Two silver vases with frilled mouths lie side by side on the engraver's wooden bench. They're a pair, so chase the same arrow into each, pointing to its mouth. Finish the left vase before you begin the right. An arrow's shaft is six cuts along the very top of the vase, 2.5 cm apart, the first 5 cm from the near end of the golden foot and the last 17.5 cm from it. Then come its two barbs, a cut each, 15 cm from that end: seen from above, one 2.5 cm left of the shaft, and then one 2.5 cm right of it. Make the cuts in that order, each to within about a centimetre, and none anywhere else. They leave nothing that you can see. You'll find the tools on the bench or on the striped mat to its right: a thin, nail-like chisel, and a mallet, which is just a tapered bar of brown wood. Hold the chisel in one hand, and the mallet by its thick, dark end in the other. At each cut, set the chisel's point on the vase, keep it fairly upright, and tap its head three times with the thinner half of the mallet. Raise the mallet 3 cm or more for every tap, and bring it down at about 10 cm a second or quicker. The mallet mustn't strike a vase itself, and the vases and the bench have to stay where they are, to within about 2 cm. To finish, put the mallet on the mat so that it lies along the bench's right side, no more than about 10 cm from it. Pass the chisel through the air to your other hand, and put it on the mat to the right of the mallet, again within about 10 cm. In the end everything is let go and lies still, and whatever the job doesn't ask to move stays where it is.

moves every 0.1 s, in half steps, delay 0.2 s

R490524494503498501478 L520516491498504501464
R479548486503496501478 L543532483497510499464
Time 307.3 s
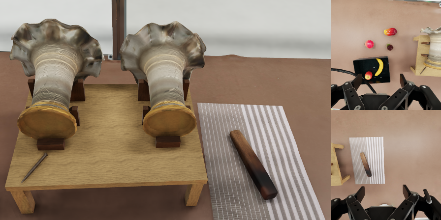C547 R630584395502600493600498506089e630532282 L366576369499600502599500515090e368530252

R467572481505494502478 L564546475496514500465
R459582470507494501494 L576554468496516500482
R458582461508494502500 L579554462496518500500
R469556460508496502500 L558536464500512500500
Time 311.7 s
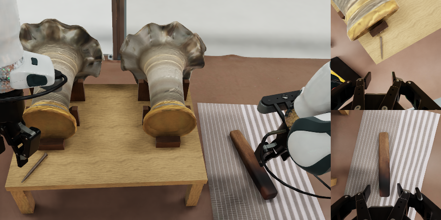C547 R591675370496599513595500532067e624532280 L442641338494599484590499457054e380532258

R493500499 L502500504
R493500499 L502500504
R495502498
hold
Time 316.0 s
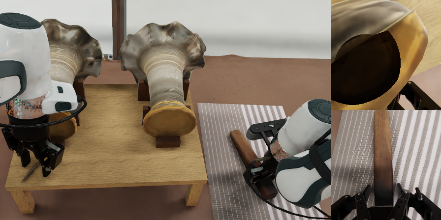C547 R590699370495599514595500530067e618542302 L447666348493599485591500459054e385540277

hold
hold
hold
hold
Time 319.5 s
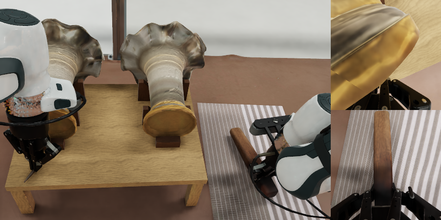C547 R589688369485598511595511530042e622537290 L448658348496599488592499460007e383537271

R482326492500490534490 L489370483520522471494
R464334488501490536490 L482380484524522469494
R449350487502490545490 L481396494526522468494
R443364488500490550490 L483408502526522468494
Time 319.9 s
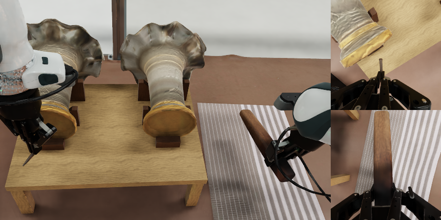C547 R590667367472596507592524531042e623531272 L450643348508600496588491453007e380533260

R438378490499490553490 L484428509525522471494
R433388493501490552490 L485446510521520472494
R435402501502490546490 L489460508519518476494
R430404501504490545490 L491466509517518477494
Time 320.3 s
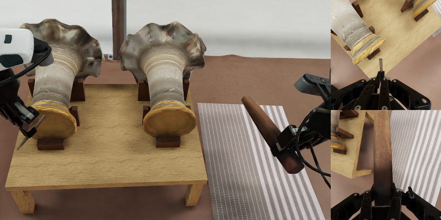C547 R585650361453588502584544532042e622530258 L449632350524597507581484444007e377530248

R426400502502490546490 L496466509519518476494
R427402503504492545490 L498464508518518479494
R423398505506492545490 L499462507518518479494
R416398505507494546490 L501460506519518476494
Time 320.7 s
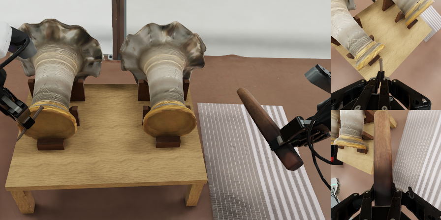C547 R578641356438579497574559532042e623530253 L449630354535593513575480437007e375529244

R414400506506494545490 L502460508519518476494
R407404505506494545490 L500462509519518476494
R404408507507494542490 L501464511520516478494
R398412510507494542490 L504462511520516478494
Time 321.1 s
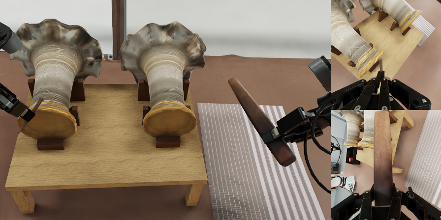C547 R569631352426567494562572532042e624530250 L449628356546587517568477431007e374529243

R419426514507496535490 L506466506516514482494
R416432518508496532490 L506466506516514482494
R409436520508498532490 L507464510516516480494
R394436519506498533490 L508462514520516478494
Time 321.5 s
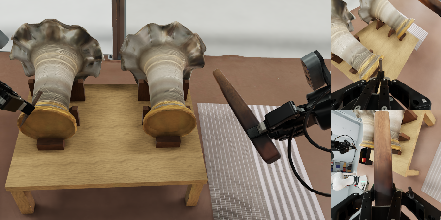C547 R558625349418557491552579532042e625530250 L449626359554581520563476426007e373529243

R409446522508498527490 L506466511516514482494
R404454525507498526490 L507468510517514482494
R398458530507498526490 L511468512518514479494
R387460534505498527490 L512470514519516476494
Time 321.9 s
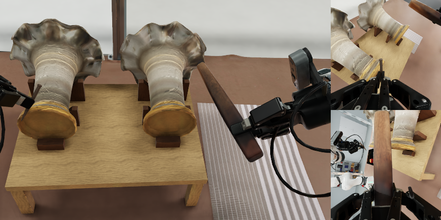C547 R547620346414550490545584532042e625530250 L448624361562575522557476421007e372529244

R403468539508500523490 L510474510516514482494
R399472541506500524490 L511476512515516481494
R392472540506500524490 L515476515516516480494
R382470539505500527490 L518478520519518476494
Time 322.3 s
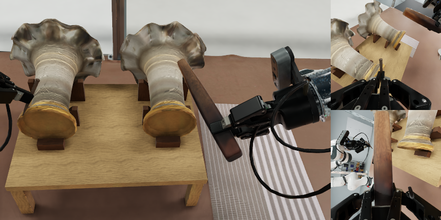C547 R536618345411544488539587532042e625530252 L448622363569568524552477417007e371529244

R398472539506502524490 L517480518515516481494
R396472538506502524490 L518482520515516481494
R392470540504502525490 L521478525517516477494
R380466538505502527490 L521476530520518473494
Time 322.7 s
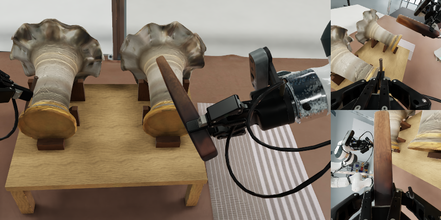C547 R525617344409538487533589531042e624530257 L448622364575561524545478414007e371529246

R398470539505502522490 L519476531518514479494
R393472538505502522490 L518478533518514479494
R389470538504504525490 L519476535519514476494
R379468536504504528490 L519476535522516474494
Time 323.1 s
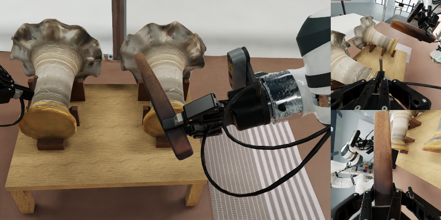C547 R513615343407533485527591531042e622530262 L448622366581553523539480410007e371530250

R397472536504504525490 L515478533518514479494
R393472538503504523490 L513480536520514478494
R389470538503504526490 L513478536521514475494
R377468537504504528490 L512478539522514474494
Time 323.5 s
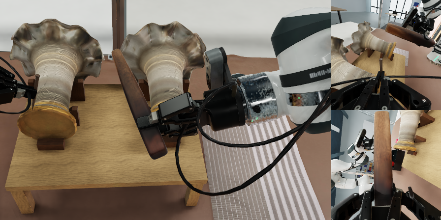C547 R502614342405527484521593531042e620531269 L450623368587545521532482407007e372530254

R395472537503504523490 L508480536520510478494
R390474537502504524490 L509480538520510478494
R386472537500506525490 L508484536522512477494
R377468537501506527490 L509486538522514474494
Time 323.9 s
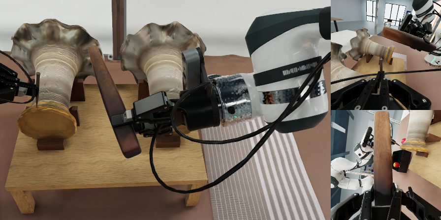C547 R490612340404521482515594530042e617532276 L450623370592535519526485405007e372532260

R395472537502506524490 L507486535520510478494
R393472538502506524490 L507486537520510478494
R396472538502508524490 L507484535522510477494
R398472539502508524490 L508482532522510477494
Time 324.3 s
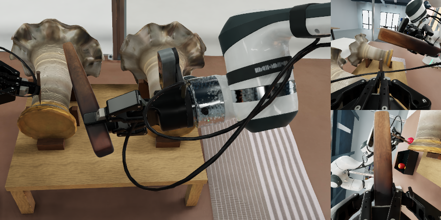C547 R479611339403515480509595530042e613535283 L450624372595527516520489403007e373534266

R402474537501508522490 L506482533520510478494
R414476538500510521490 L506480531517508482494
R424476541500510521490 L506478531516506482494
R433476541501510518490 L505476529516504484494
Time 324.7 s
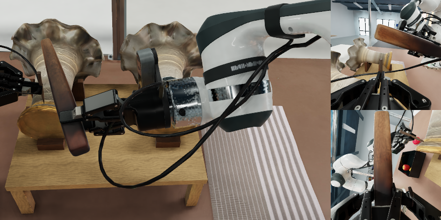C547 R469610339403510479504596529042e610538289 L451625373597519513514492401007e374536271

R441476541501510518490 L503476526515504485494
R445476541502510517490 L502476524515504485494
R446476539501512515490 L502476524515502485494
R448478538501512515490 L502476524515502485494
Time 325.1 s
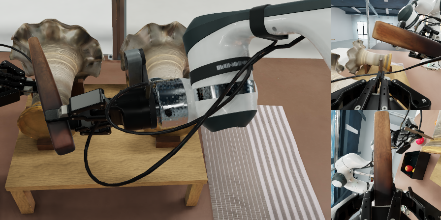C547 R464609339403507478501596529042e607540292 L452626374598516511512494401007e374537275

R448478538500512516490 L502476524513502486494
R454478536501510515490 L501476522512502489494
R460480540500510513490 L499476523512500489494
R465480540500510513490 L499476523511500492494
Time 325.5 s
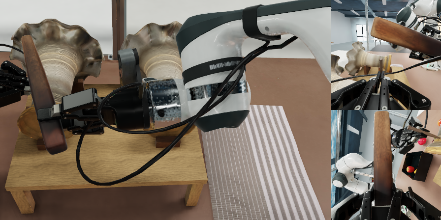C547 R461609338403506478499596528042e606541293 L452626375599513510511495401007e374538277

R467480540502512512490 L500476521511500492494
R468480538502512512490 L501478518510500493494
R468480538502512512490 L500484512506500494494
R472484533501508511490 L501492506
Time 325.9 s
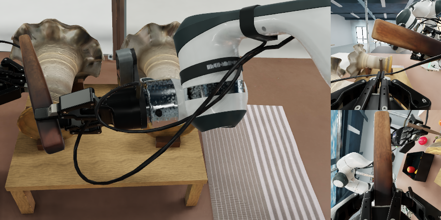C547 R460608340402504480498596529042e605542295 L452623377599510511511499401007e374539278

R480490527500506509490 L503496501
R487494518500504504490 L504498498
R496496509 L503498496
R501494502 L503500496
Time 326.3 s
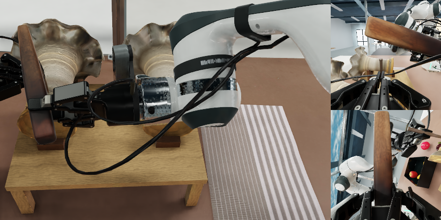C547 R457607343401500483495596529042e604543297 L451623378599508511511500401007e374539279

R504494495
R506494494
R507496496
R508498498
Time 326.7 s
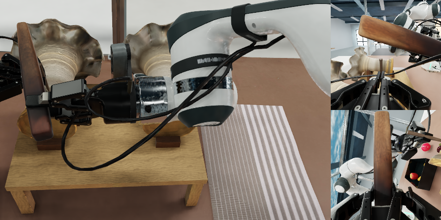C547 R456607344401500483495596529042e604544298 L452623378599508510510500401007e374539279

R508498498
R507498496
R506498494
R506500494
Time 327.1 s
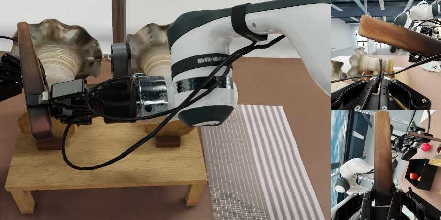C547 R456607344401500484495596529042e604544298 L452623378599508510511500401007e374539279

R506502494
R506504494
R506504494
R504502495
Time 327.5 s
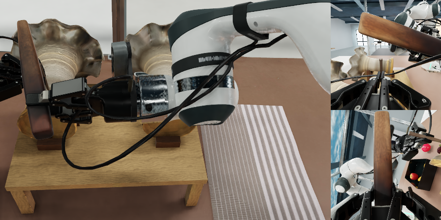C547 R456606344401500484495595530042e604544298 L452623378599508510510500401007e374539279

hold
hold
hold
hold
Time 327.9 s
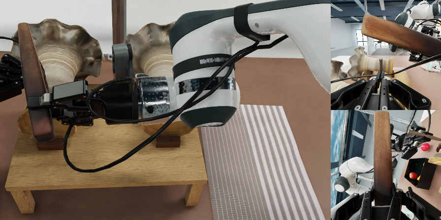C547 R457607343401501483496595530042e605543297 L452623378599508511511500401007e374539279

hold
R499502503 L497500499501500502494
R501504502 L495502498500500504494
R501508502 L495504498
R501512502 L494504497
R499516503 L493508495
R499516503 L492512493
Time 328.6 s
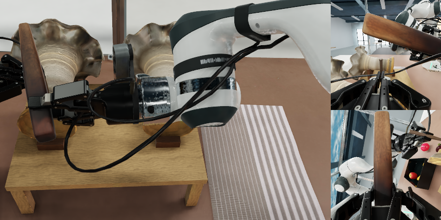C547 R457607343401501484496595530042e605543297 L451624378599510511511500401007e374539279

R497514504 L492512493
R497512504 L492516493
R496512505 L491518496
R496510505 L493516495
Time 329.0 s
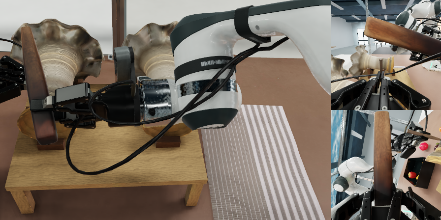C547 R458609343401502484497596529042e605543297 L451625378599510512512499401007e374539279

R494510506 L494514497
R494508506 L496512497
R494508506 L497510499
R494508506 L499510498
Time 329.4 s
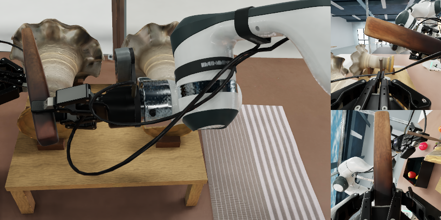C547 R458609343401502484497596529042e605543297 L450626377599510512512499401007e374539279

R494508506 L499510498
R493506504 L499510498
R493506504 L499508498
R493502504 L499506498
R493500504 L498504501
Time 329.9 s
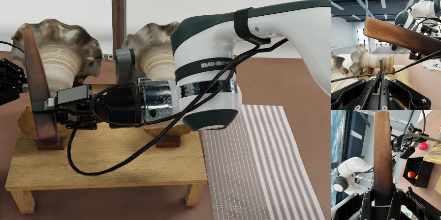C547 R458610343401501484497596529042e605544298 L450626377599510512512500401007e374539279

R493496504 L498504501
R493494504 L499504503
R495494503 L499504503
R496496500 L499504503
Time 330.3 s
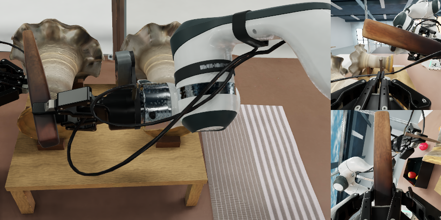C547 R458610344401500483495596529042e604544299 L450626377599510511511500401007e374540279

L499504503
L499504503
L499504503
L499504503
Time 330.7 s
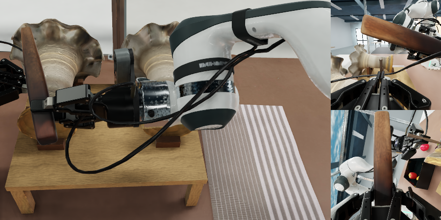C547 R457609344401500483495595529042e604544299 L450626377599510510510500401007e374540280

L500504500
L500504500
L500504500
L500504500
L500504500
R500502500455500493490 L500502500
R500502500407500484490 L500500500
R500500500400500484490
R500500500413500486490
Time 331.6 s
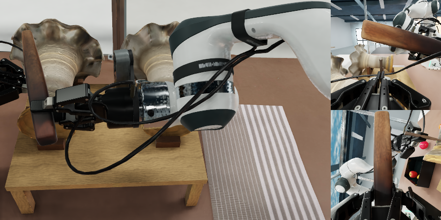C547 R457610344401500483498599512042e604544299 L450626377599510510510500401006e374540280

R500500500490500499490
R506518499556500506490
R510524497594500513490
R508516493606500515490
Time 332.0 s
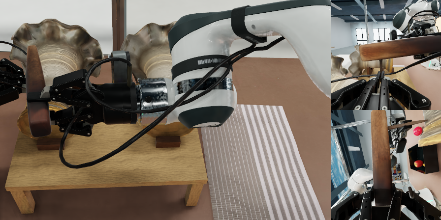C547 R456608344401499484499600497042e604545299 L450626377599510510510500401007e374540280

R507510492561500508490
R507504492516498500490
R507500492449498489490
R508500493399498482490
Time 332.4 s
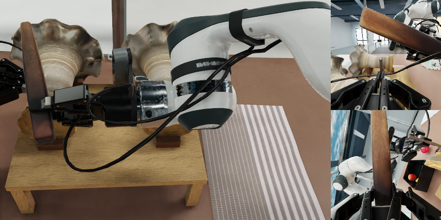C547 R456610345401500484495595531042e603545299 L450626377599510510510500401007e374540280

R509500495389498481490
R509500495397498483490
R509500495480500497490
R512516493550500505490
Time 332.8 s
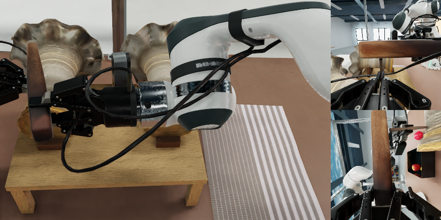C547 R456608345401498483500599488042e603545299 L450626377599510510510500401007e374540280

R515524490597500511490
R512518489618500516490
R510510490571500509490
R510506490521498500490
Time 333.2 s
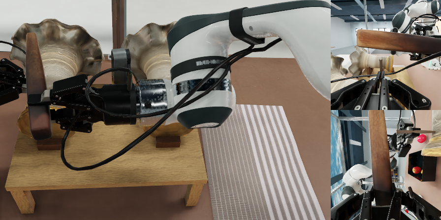C547 R456609345401499484495597522042e603545299 L450626377599510510510500401007e374540280

R510504490450498491490
R511502492401498481490
R511502492388498479490
R511504492396498481490
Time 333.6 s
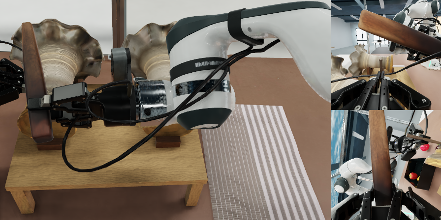C547 R456610345401499484497599514042e603545299 L450626377599510510510500401007e374540280

R511504492477500495490
R514514492550500505490
R517518489575500507490 L500468500
R514506488573500508490 L500440500
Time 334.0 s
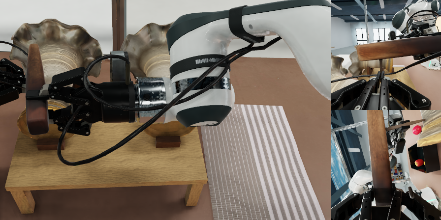C547 R456608345401499484500600491042e603545299 L450626377599510510510500401007e374540280

R512500489549500506490 L500438500
R505498509529498503490 L505440518501496497494
R500496525516498500490 L509448529501494497494
R496496534511498499490 L512456534500494496494
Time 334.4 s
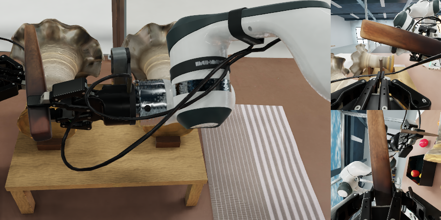C547 R456609345401499484496598521042e603545299 L449624379599512511511500401007e374540279

R495502523504498498490 L513472525500496496494
R494512510498496496490 L515488515501496493494
R496516497494494494490 L514498508501498493494
R499514494494494494490 L515494506501498493494
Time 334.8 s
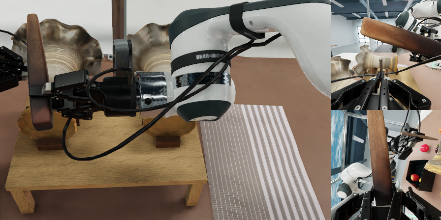C547 R455607350401498486495597523042e602546300 L449623383598514513513500401007e374540279

R499510494495494496490 L515482508502498492494
R502506495497494495490 L515472508504498491494
R502504495497494495490 L515474506505498493494
R502504495500494496490 L512480505505498493494
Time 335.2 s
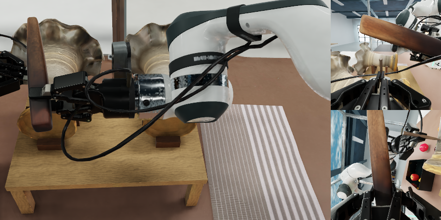C547 R455609350401498486495598521042e602547301 L449626383598514513513499401007e374540281

R503502496 L509484504505498493494
L506490503505498493494
L505496504505498493494
L502502504505498493494
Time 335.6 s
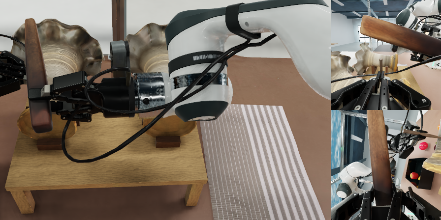C547 R455609349401500483496598521042e602547301 L449626383598514513513499401007e374540281

L501504502505498493494
L501504502503498494494
L499504503503498494494
L498504501504500495494
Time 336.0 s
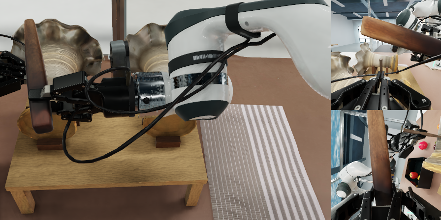C547 R455609349401500483497598521042e602547301 L449626383598512513514499401007e374541281

L498504501
L498504501
L499504503
L499504503
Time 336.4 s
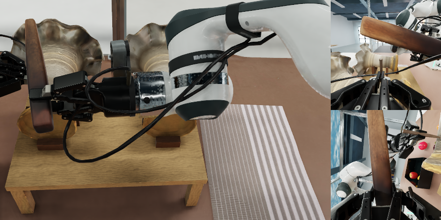C547 R455609350401500483497598521042e602547301 L449626383598511513513500401007e374541281

L499504503
L501504502
L501504502
R499500498452500492490 L501502502
R499500498405500484490 L500498500
R499500498405500484490
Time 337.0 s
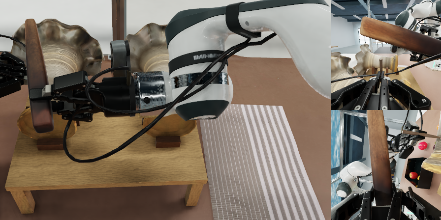C547 R455609350401500483497599516042e602547301 L449626383599510513513500401007e374541282

R500502500424500486490
R500506500500502500490
R504526495565502506490
R506530494595502512490
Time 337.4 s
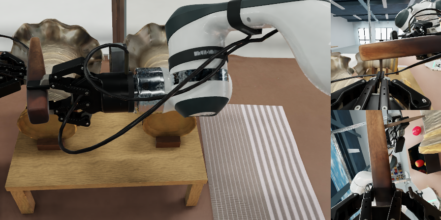C547 R455605350402498483502598480042e602547302 L449626383599510513513500401007e374541282

R503522494603502514490
R503512494561502508490
R503506494522500502490
R503504494456500490490
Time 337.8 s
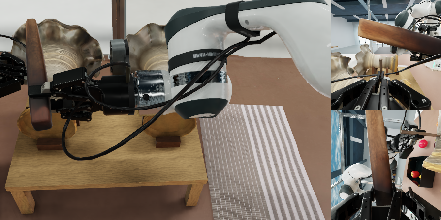C547 R455609350401499483495597523042e602547302 L449626383599510513513500401007e374541282

R503504494406500483490
R503504494401500481490
R504504495416500484490
R504504495496500497490
